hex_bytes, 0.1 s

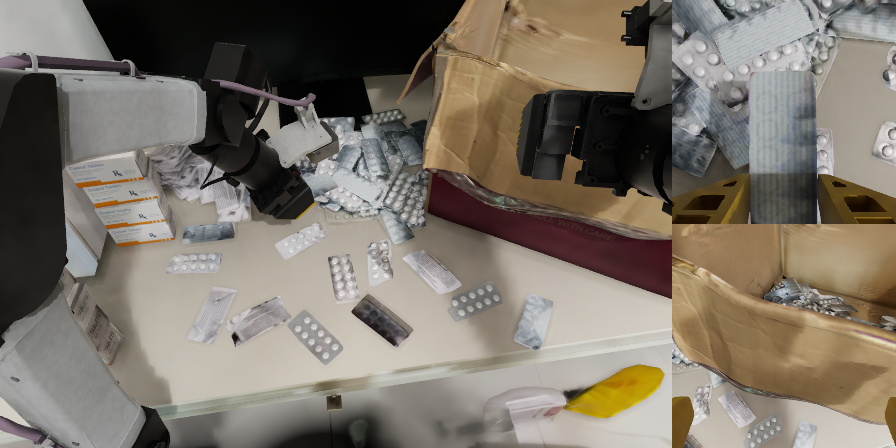R 210 264 300, 10 55 83, 99 1 -12, 94. L -79 490 455, 39 87 31, 51 8 -86, 32. Camera 573, -4 78 63, 100 5 0

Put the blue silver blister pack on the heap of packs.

80080080080080080000086279084E7E77DF7EBBB1
